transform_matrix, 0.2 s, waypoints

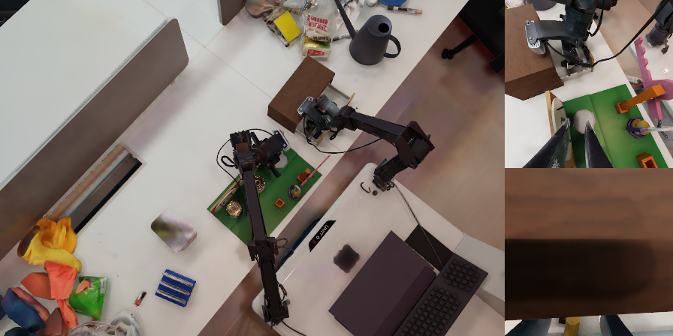R 326 -303 33, 37 1 -93, 4 -100 1, 45. L 339 -102 172, -24 -70 -67, -95 32 0, 16. Camera 152 249 1498, 16 -18 -97, -76 -65 0
right matrix: 0.928 0.042 0.370 0.326 0.042 -0.999 0.009 -0.303 0.370 0.007 -0.929 0.033; gripper: 0.045
left matrix: -0.218 -0.946 -0.239 0.339 -0.636 0.323 -0.701 -0.102 0.740 -0.001 -0.672 0.172; gripper: 0.016

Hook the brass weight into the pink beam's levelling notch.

right matrix: 0.925 0.051 0.376 0.328 0.049 -0.999 0.014 -0.303 0.377 0.005 -0.926 0.027; gripper: 0.046
left matrix: -0.221 -0.946 -0.238 0.339 -0.635 0.325 -0.701 -0.102 0.740 -0.003 -0.673 0.172
